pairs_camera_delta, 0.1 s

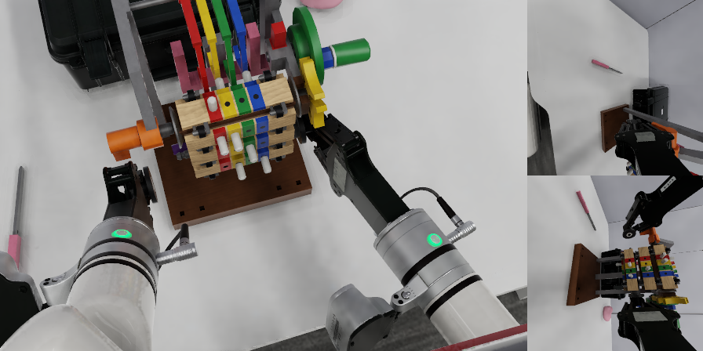R 53 -50 712, -53 -73 44, -4 -49 -87, 17. L -122 15 683, -10 -32 94, -22 -92 -33, 19. Camera 822, 0 -34 -94

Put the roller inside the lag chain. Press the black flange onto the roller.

R: position x=-3 y=+3 z=-2 rotation rx=+0.1 ry=+0.0 rz=-0.1 grip=-14 | L: position x=+0 y=+0 z=+0 grip=-14
